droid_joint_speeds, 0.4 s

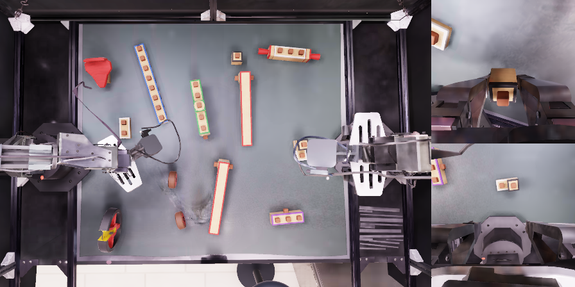R joints 3 -30 23 -1 99 3, 1 -284 260, 0 -1 -100, 100 0 0, 54. L joints -3 -8 47 -7 62 -32, -33 261 54, -12 21 -97, -86 -52 0, 31. Camera 0 -1 846, 4 -1 -100, -1 -100 1

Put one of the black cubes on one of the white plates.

[0.00, 0.00, 0.00, 0.00, 0.00, 0.00, 0.00, 0.44, -0.13, 0.06, -0.05, 0.04, -0.20, 1.00]
